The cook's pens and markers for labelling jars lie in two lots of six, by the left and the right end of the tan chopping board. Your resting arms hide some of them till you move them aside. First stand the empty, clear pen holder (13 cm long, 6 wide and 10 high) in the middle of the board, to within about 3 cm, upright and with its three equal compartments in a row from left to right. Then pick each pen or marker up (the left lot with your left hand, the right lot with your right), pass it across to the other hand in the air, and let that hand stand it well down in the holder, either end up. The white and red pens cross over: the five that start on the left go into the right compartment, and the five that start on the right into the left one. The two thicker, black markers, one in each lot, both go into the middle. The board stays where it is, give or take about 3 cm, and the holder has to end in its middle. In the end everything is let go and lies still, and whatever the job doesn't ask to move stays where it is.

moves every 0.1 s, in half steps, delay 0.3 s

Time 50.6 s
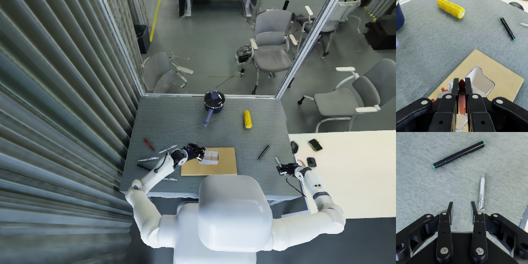C562 R628797338479587544592502539033e630714258 L505762355564561546437508577009e421736285

R524518504493506496500 L501532499
R518518504493504496500 L501530496
R511516503493502496500 L501524496
R509516503493504496500 L501522499
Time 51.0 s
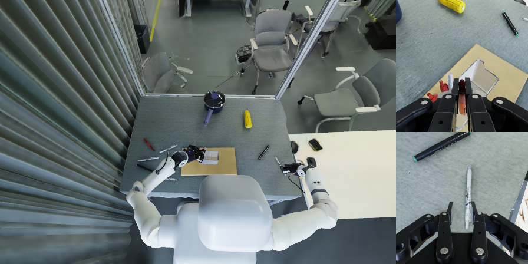C562 R634801338483590540593502536033e627717263 L505767355564561546437508577009e422738283

R506514503494504497500 L501522499
R504510501494502497500 L501516499
R503512500496502496500 L500514497
R500514500497502497500 L500516497
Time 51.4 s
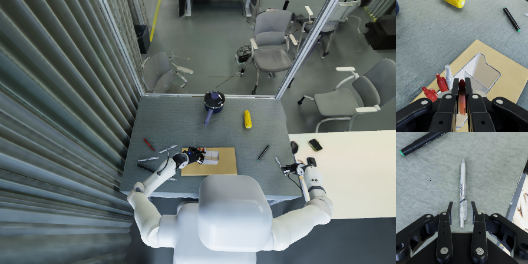C562 R637805339487592536595501533033e625719267 L506773355564561546437508577009e422739282

R499516499494502497500 L500518497
R500510500e498496514 L501512499
Re500492508 L501506499
R504498501
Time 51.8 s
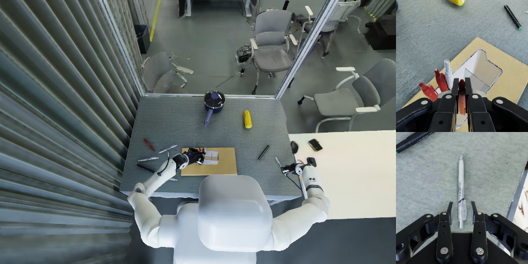C562 R637807339489594534595500531033e623720268 L505775354564561546437508577009e423740282

R504498501
hold
hold
hold
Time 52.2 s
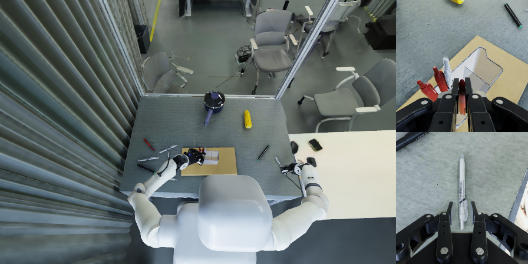C562 R637808339489594533595500531033e623720270 L506776354564561546437508577009e423740281

hold
R500508500 L500500500500500500515
R500518500 L500500500500500500515
R497524500 L496488499500500500512
